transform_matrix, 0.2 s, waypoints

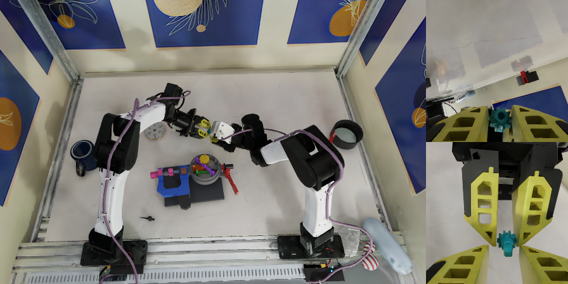R 393 -15 75, 49 78 -39, 85 -34 40, 23. L 408 5 68, -11 -83 -55, 90 -31 29, 17. Camera -175 -7 977, 51 0 -86, -3 -100 -1
right matrix: -0.179 0.853 0.491 0.393 0.524 -0.340 0.781 -0.015 0.833 0.396 -0.386 0.075; gripper: 0.023
left matrix: 0.414 0.904 -0.107 0.408 0.461 -0.310 -0.831 0.005 -0.785 0.295 -0.545 0.068; gripper: 0.017

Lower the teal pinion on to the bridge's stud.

right matrix: -0.180 0.848 0.498 0.394 0.517 -0.349 0.781 -0.015 0.837 0.399 -0.376 0.077; gripper: 0.024
left gripper: 0.000
